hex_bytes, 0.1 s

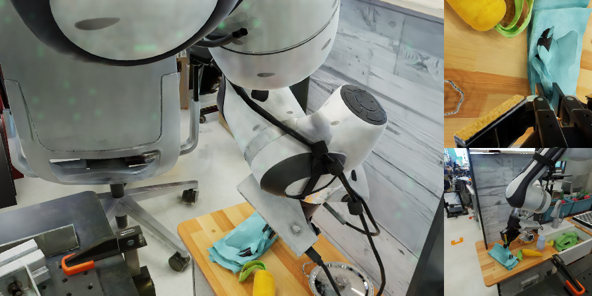R 90 543 607, -25 91 34, -66 -42 63, 9. Camera 590, 0 52 85, 100 0 0

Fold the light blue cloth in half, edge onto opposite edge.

7FD7FB80080E7F880DA6C
